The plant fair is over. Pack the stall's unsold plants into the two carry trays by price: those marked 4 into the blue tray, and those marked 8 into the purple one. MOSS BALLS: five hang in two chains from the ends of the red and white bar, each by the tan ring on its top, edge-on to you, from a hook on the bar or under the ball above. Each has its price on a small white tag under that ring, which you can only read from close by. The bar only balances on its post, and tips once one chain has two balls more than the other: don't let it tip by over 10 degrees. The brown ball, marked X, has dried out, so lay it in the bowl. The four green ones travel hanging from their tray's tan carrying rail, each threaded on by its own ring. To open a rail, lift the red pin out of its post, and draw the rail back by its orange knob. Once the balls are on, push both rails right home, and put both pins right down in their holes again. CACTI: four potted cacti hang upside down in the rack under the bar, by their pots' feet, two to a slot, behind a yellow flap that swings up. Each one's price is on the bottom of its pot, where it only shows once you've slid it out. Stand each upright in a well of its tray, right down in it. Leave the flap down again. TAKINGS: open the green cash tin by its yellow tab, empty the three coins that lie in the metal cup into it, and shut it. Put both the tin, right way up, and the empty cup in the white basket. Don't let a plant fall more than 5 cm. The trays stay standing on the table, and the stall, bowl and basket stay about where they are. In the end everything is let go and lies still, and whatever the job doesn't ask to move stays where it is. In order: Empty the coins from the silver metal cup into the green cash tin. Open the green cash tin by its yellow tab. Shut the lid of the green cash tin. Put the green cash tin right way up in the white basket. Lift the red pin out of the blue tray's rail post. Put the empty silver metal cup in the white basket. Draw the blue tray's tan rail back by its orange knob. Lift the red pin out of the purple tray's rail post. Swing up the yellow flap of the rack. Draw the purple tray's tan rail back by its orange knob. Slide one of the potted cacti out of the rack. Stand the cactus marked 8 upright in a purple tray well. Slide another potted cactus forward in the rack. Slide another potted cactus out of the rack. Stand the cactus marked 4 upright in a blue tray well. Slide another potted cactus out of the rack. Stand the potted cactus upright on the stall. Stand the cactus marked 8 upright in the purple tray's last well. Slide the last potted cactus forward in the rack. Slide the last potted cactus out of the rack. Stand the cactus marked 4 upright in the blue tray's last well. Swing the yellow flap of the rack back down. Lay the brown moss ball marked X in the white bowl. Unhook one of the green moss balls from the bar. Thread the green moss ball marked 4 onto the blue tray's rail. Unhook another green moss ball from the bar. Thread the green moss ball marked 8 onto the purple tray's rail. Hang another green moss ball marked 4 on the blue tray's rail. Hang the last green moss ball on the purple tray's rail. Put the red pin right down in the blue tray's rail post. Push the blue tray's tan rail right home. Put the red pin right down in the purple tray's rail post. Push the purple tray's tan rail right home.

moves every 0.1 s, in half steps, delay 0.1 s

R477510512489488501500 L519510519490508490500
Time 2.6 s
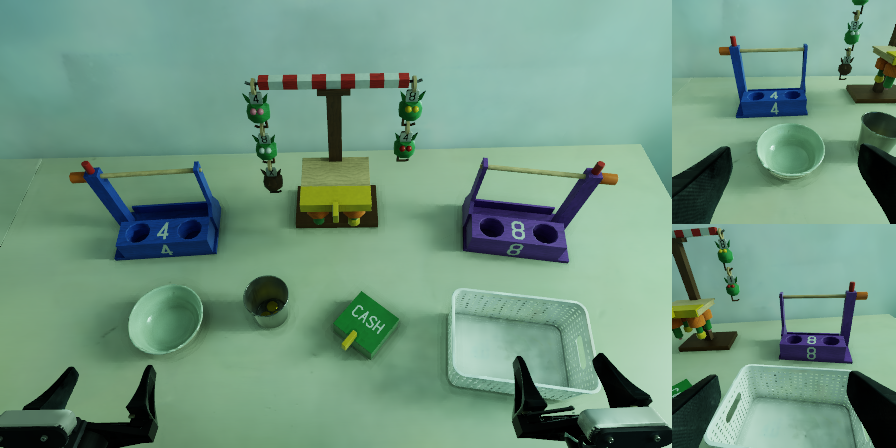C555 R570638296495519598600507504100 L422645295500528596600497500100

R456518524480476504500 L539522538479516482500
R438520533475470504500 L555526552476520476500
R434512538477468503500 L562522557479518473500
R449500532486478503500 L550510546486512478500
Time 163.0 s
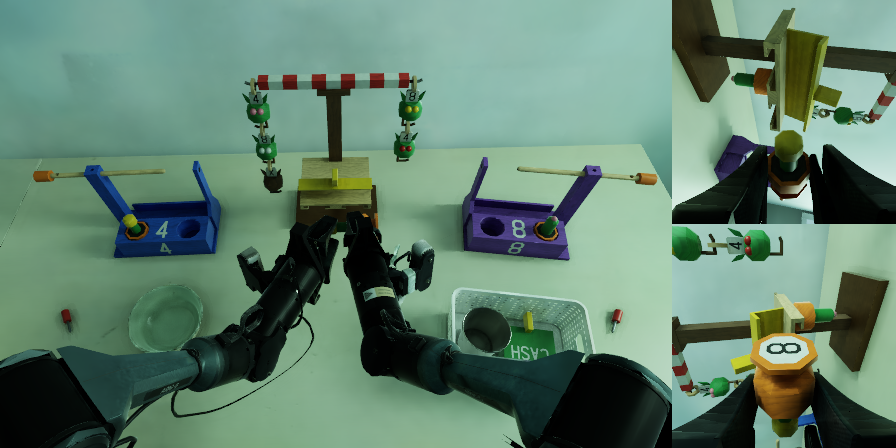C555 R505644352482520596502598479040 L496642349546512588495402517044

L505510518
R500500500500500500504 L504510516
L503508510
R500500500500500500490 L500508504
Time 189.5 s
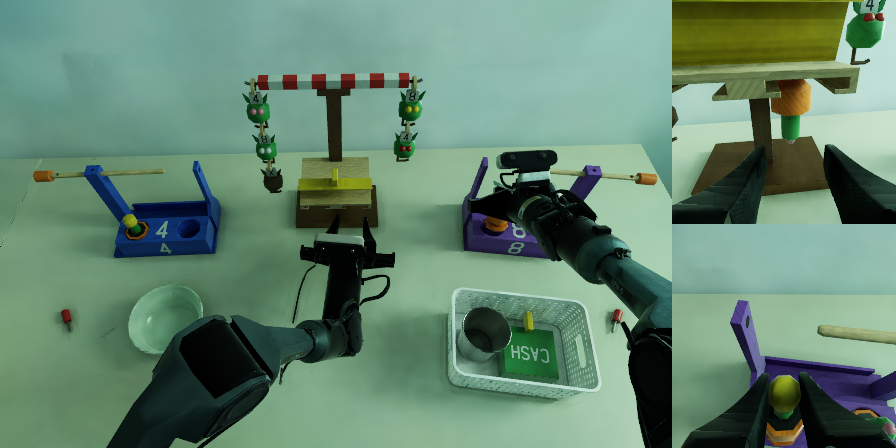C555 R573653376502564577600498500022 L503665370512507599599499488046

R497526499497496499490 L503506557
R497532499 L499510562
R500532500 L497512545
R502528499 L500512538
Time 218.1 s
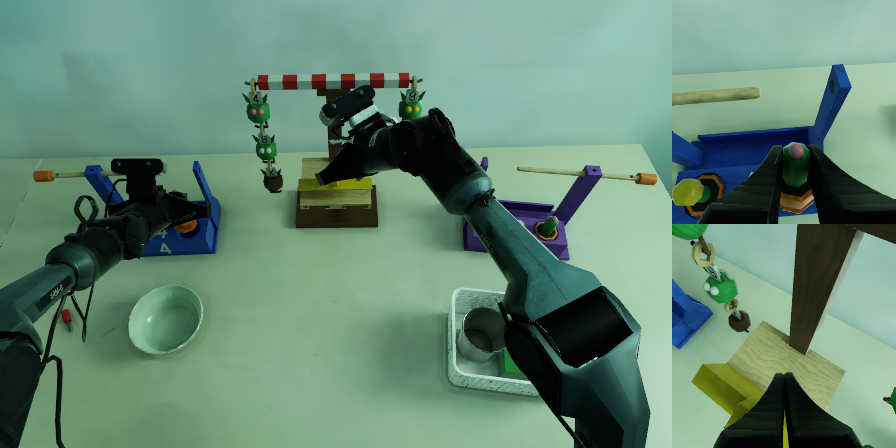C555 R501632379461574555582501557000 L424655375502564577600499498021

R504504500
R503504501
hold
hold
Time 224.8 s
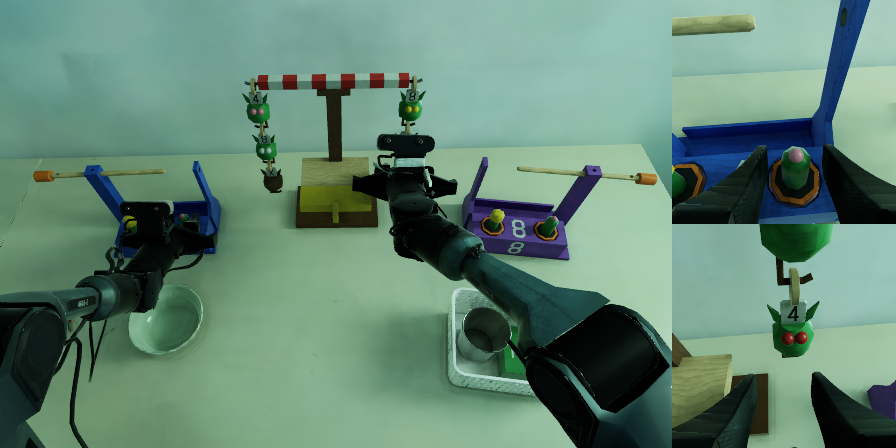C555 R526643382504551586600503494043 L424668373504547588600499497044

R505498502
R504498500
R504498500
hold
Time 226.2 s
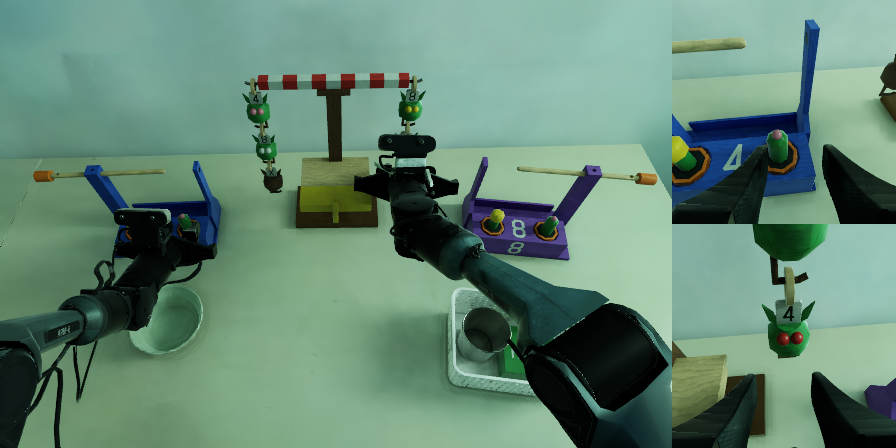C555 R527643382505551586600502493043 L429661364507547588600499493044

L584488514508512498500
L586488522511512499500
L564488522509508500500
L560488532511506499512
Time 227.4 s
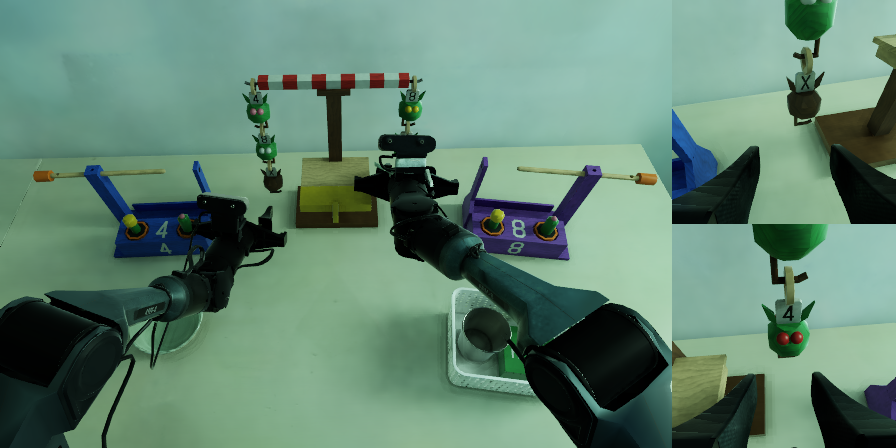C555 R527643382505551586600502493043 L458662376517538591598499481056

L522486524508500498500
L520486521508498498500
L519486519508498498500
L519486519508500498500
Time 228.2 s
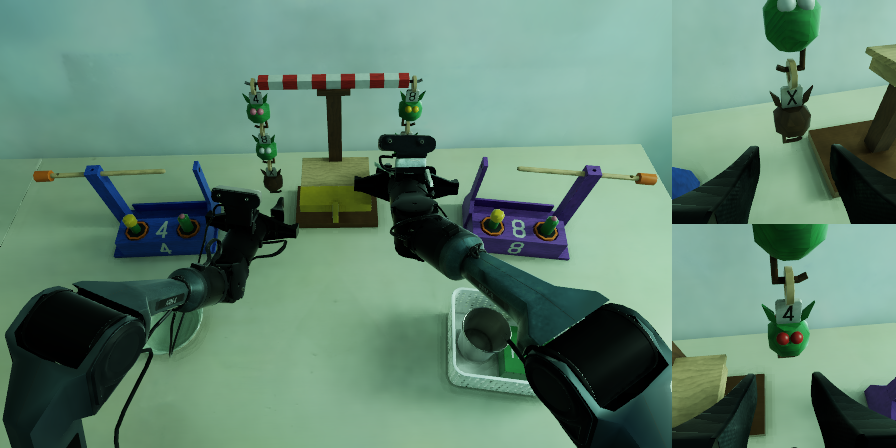C555 R527643382505551586600502493043 L463663381518534592598500481056

L508486507
L507486505
L506488503
L504494503
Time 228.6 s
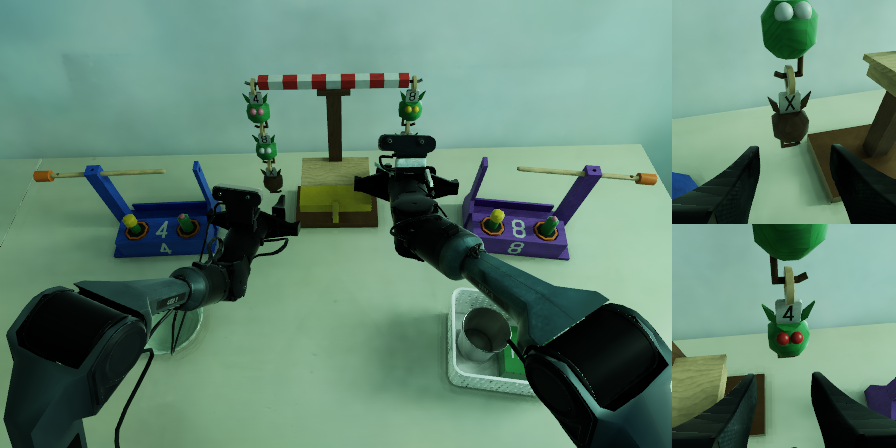C555 R527643382505551586600502493043 L463662381518533593598499481056

L501494502
L501496502
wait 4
L502504521
L503508539
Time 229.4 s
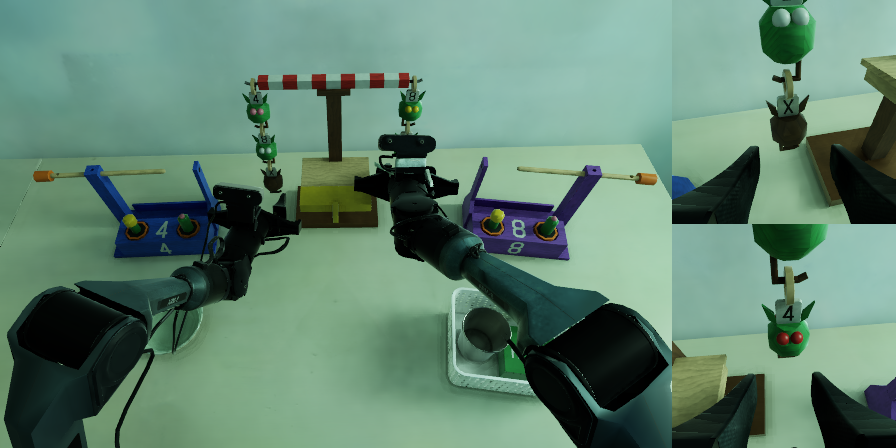C555 R527643382505551586600502493043 L464661382518532593598499482056

L502512546
L500516530
L495516525
L494516523
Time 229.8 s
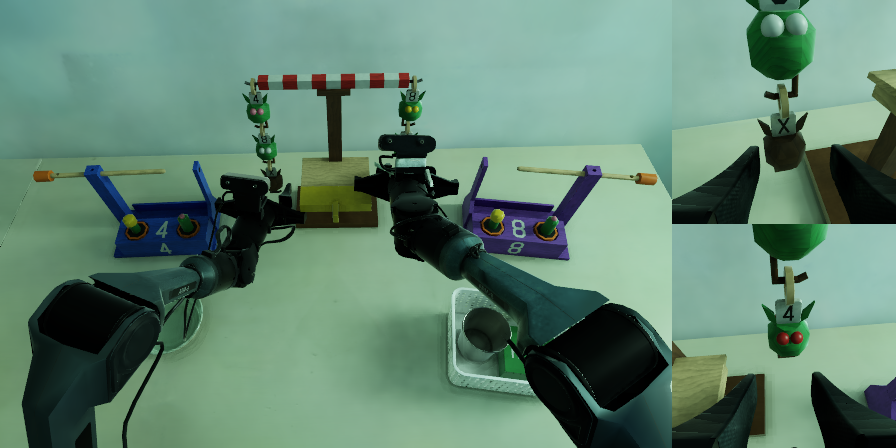C555 R527643382505551586600502493043 L466661388518531593598499481056

L494516523
L493516522
L494516519
L493516517
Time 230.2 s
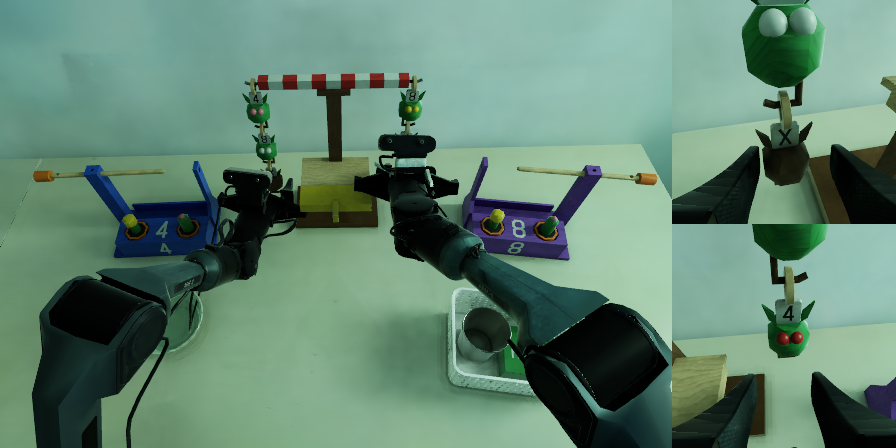C555 R527643382505551586600502493043 L466662392518531593598498482056

L493514517
L494514514
L494514510
L493514504
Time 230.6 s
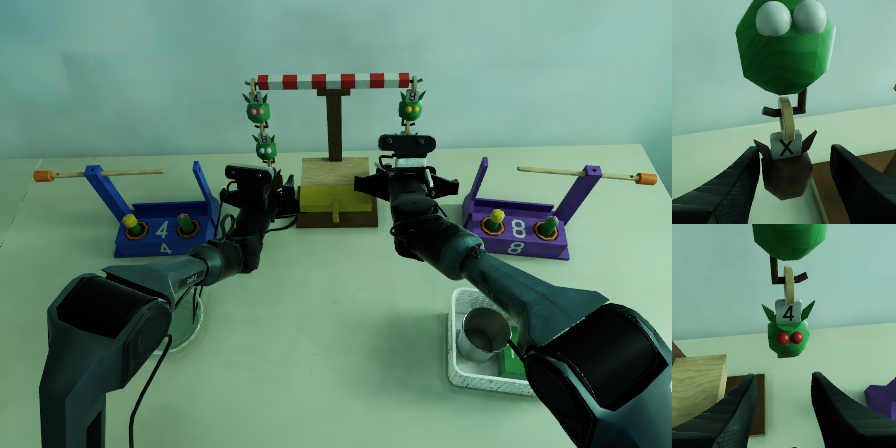C555 R527643382505551586600502493043 L467663394518531593598498482056

L492512502
L491512500
L491512500
L491512500
L493510499
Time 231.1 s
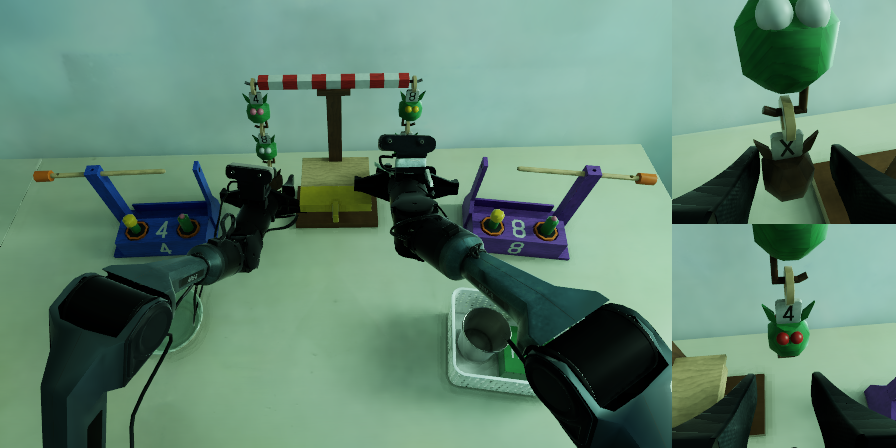C555 R527643382505551586600502493043 L466664395518531593598498482056

L496506500
L500502500500502500473
L500502500500502500473
L500500500500500500487
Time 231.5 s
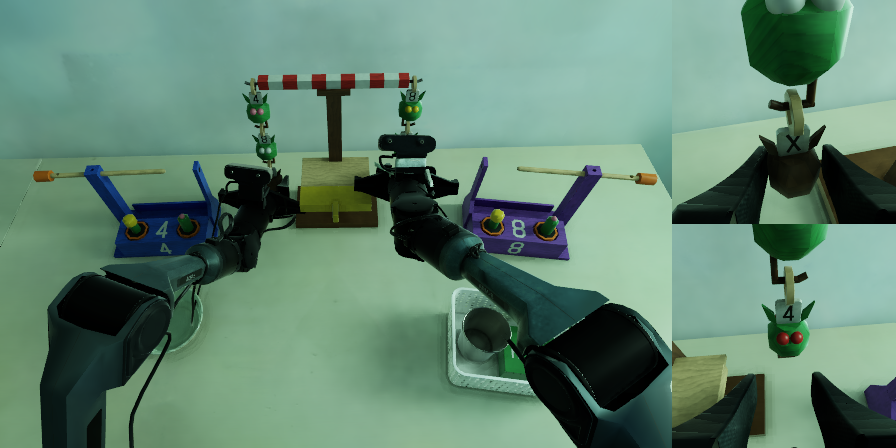C555 R527643382505551586600502493043 L466664395518533593598499481040

L500500500500500500492
L500500500500500500492
L500500500500500500492
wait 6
L500494500
L499486498
L499486498
L500488500
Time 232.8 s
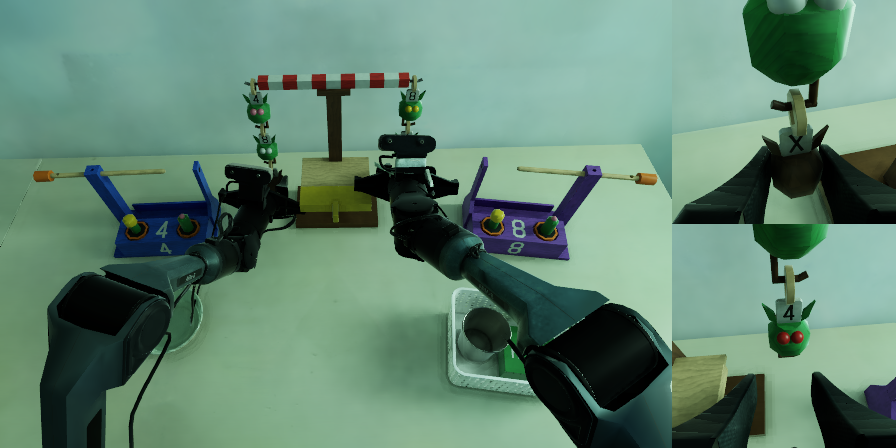C555 R527643382505551586600502493043 L466665395519533593598500481037

L500486500
L500486500
L491486500
L482484500
L478486501
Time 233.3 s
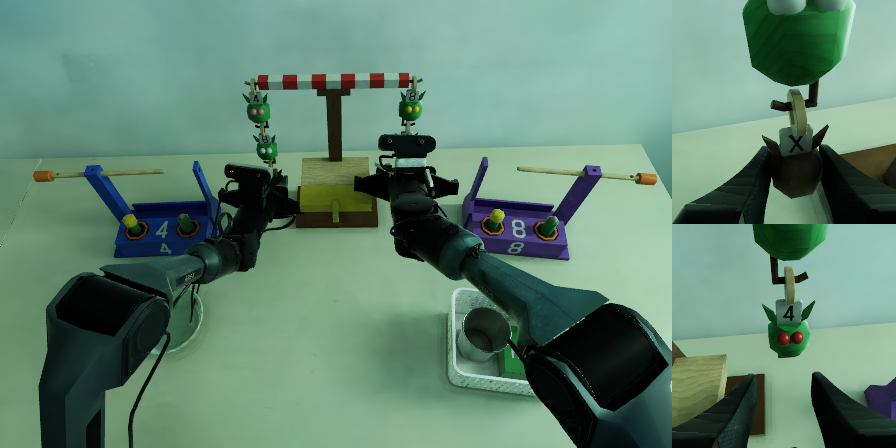C555 R527643382505551586600502493043 L465664395518533592598500481037

L484488500
L487488498
L489486497
L485486497
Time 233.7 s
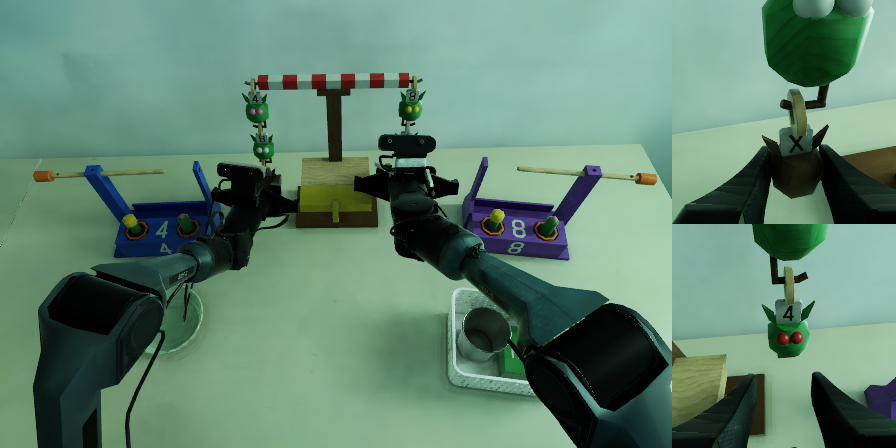C555 R527643382505551586600502493043 L462664395518534592598500481037

L483486498
L489488497
L495488498
L499488498
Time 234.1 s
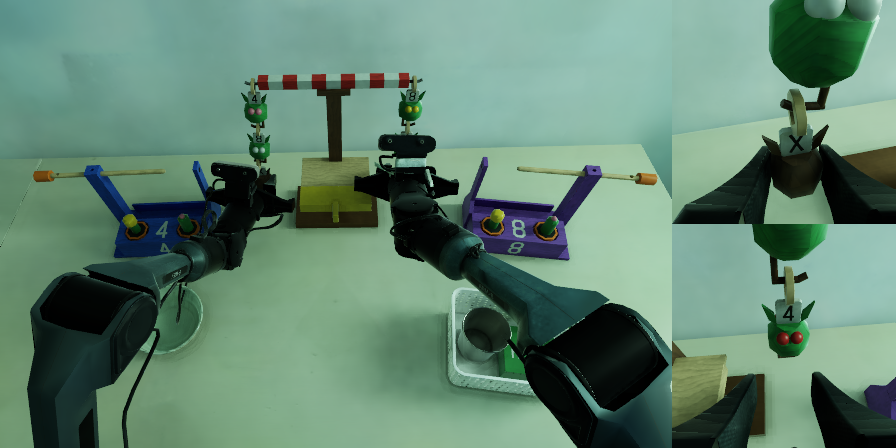C555 R527643382505551586600502493043 L460664395518534592598500481037

L501488497
L499488498
L499488498
L499490498
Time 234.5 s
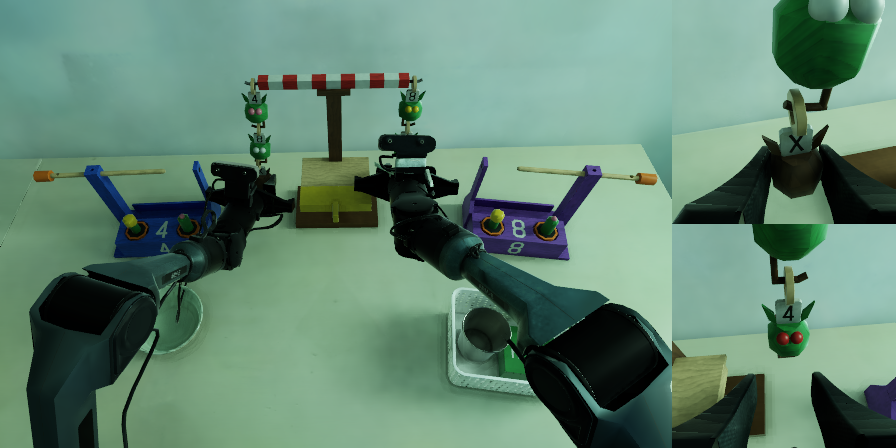C555 R527643382505551586600502493043 L460663395518534592598500481037

L499494498
hold
hold
hold
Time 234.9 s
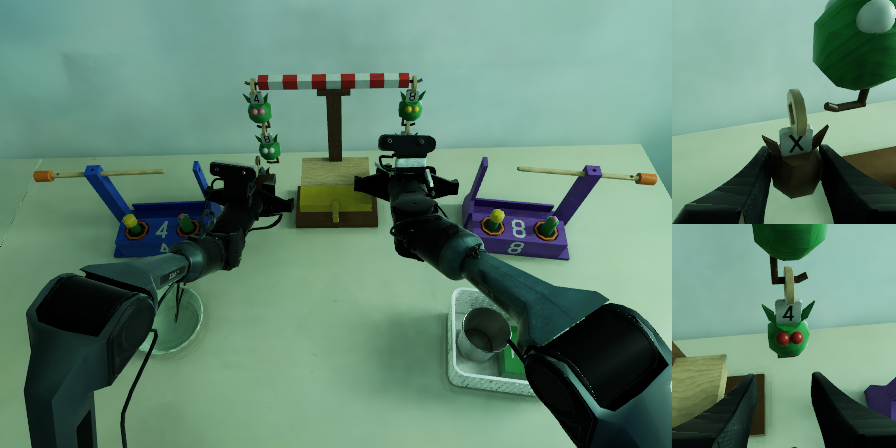C555 R527643382505551586600502493043 L460663395518534592598499481037

L501496502
L501496502
hold
hold
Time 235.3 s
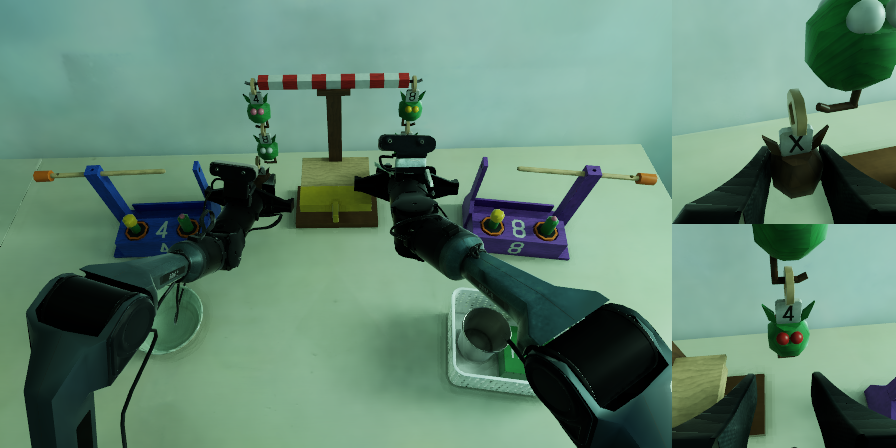C555 R527643382505551586600502493043 L460663395518533592598499481037

hold
hold
hold
hold
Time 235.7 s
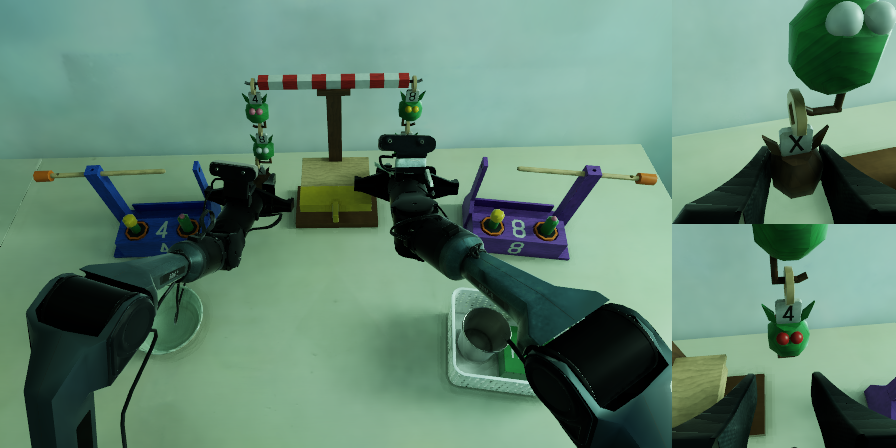C555 R527643382505551586600502493043 L460663395518533593598499481037

hold
hold
hold
hold
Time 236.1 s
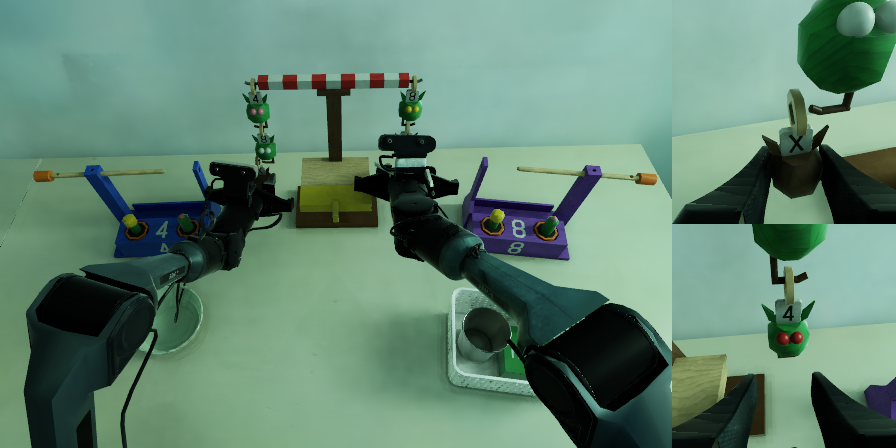C555 R527643382505551586600502493043 L460663395518533593598499481037

hold
hold
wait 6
R501512520497498499500 L499502469
R504524541 L498504440497500499490
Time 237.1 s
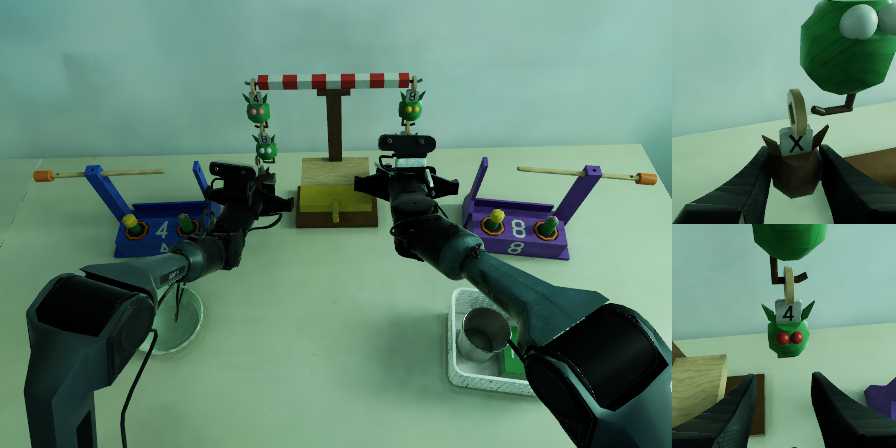C555 R527643382505551586600502493043 L460662394518533593598499481037

R502528546496498500500 L494508433
R497534549496496500500 L488512427487500500490
R492534549496496500500 L479514423478500501490
R489532551496494502500 L469514421473500501490
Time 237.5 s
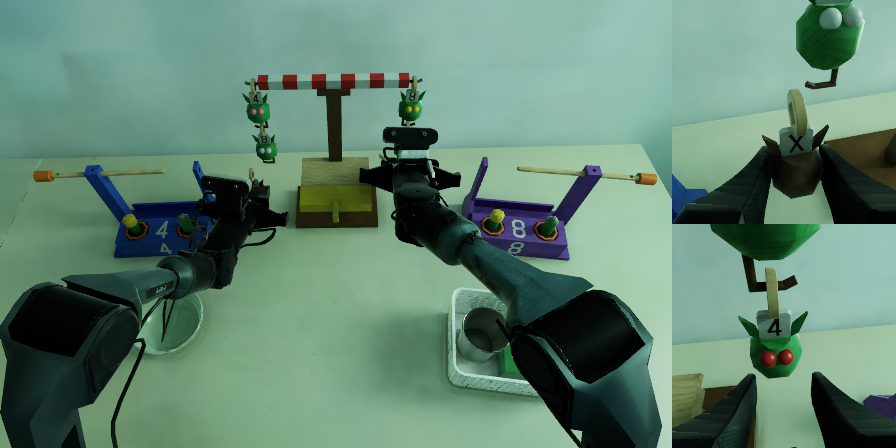C555 R530646389508552585600501491043 L458661384518535592598500481037

R489524535496494502500 L459520420469498501490
R489514517 L452526419465498503490
R488508507 L448528419463498504490
R487504505 L447528417462498505490
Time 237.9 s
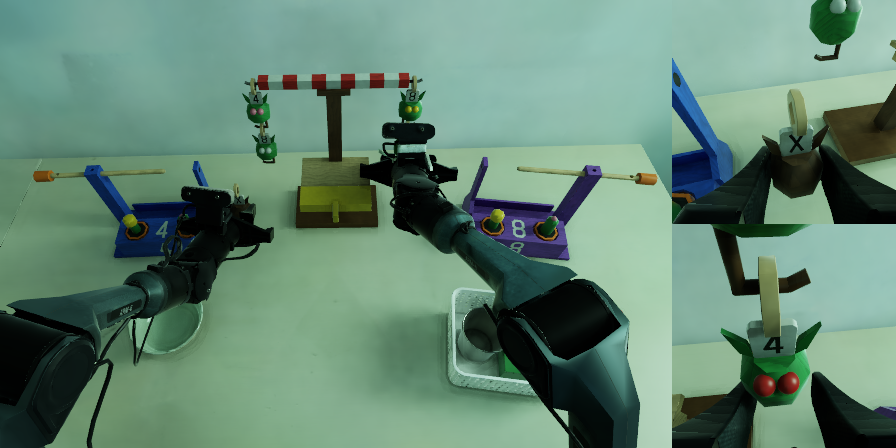C555 R530650394507554584600500491043 L452660372517547587598498482037

R488504504 L448526415463496504490
R488504504 L448526415464496505490
R490504503 L447528413464496505490
R495504503 L447528413464494505490
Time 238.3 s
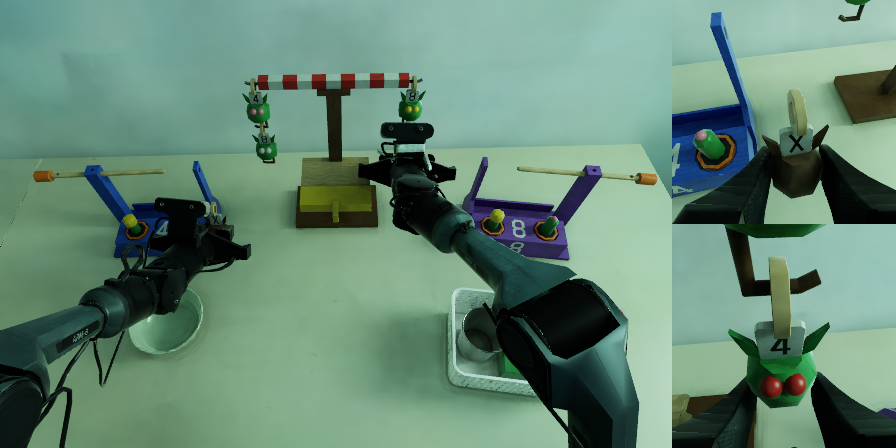C555 R529650394506554584600501492043 L443660360514560579599497485037

L446528411463494504490
L446526411463492504490
L446526411464492505490
L450528415466492504490
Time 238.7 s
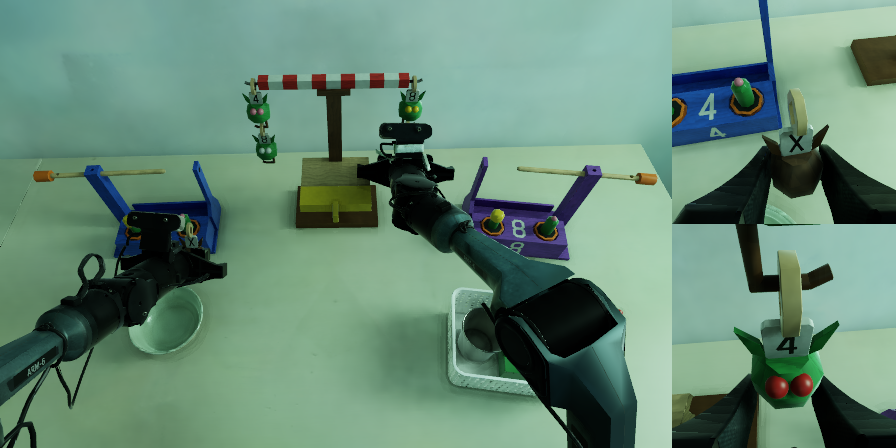C555 R529650395505554584600501493043 L434660348510572569599497489037

L465526435472492503490
R500498500500500500472 L471524441475494504490
R500498500500502500472 L474524446477494503490
R500500500500500500485 L472522447479494502490
